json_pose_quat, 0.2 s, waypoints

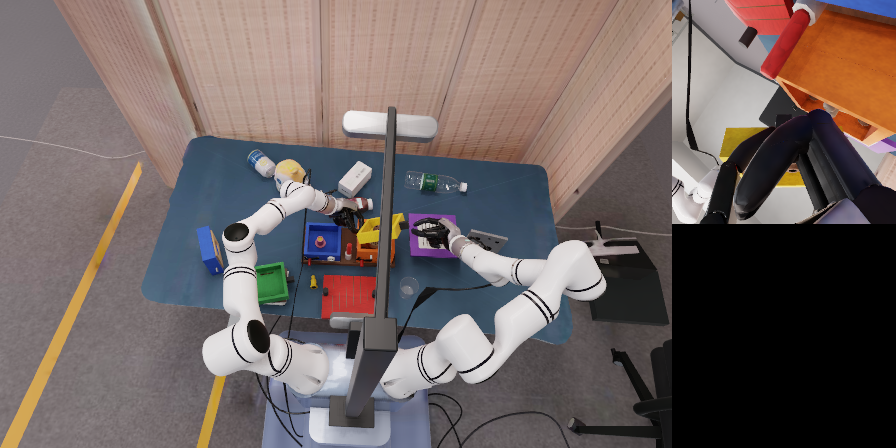R 426 -184 221, 34 94 -4, 79 -31 -53, 34, tips -18 91 124, -33 119 148, -32 73 91, -46 74 76, -62 80 65. L 442 -24 149, -56 -74 -37, 78 -32 -53, 13, tips 15 93 112, 41 109 144, 35 74 84, 48 75 70, 64 78 60. Camera -183 38 1301, 49 1 -87, 4 -100 1
{"right": {"position": [0.426, -0.184, 0.221], "rotation": [0.539, -0.682, -0.236, -0.434], "gripper": 0.034, "thumb": [-0.018, 0.091, 0.124], "index": [-0.033, 0.119, 0.148], "middle": [-0.032, 0.073, 0.091], "ring": [-0.046, 0.074, 0.076], "little": [-0.062, 0.080, 0.065]}, "left": {"position": [0.442, -0.024, 0.149], "rotation": [0.088, 0.595, 0.577, -0.553], "gripper": 0.013, "thumb": [0.015, 0.093, 0.112], "index": [0.041, 0.109, 0.144], "middle": [0.035, 0.074, 0.084], "ring": [0.048, 0.075, 0.070], "little": [0.064, 0.078, 0.060]}}

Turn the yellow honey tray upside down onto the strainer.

{"right": {"position": [0.428, -0.173, 0.219], "rotation": [0.539, -0.682, -0.236, -0.435], "gripper": 0.041, "thumb": [-0.017, 0.091, 0.124]}, "left": {"position": [0.442, -0.025, 0.150], "rotation": [0.088, 0.595, 0.577, -0.552], "gripper": 0.000}}
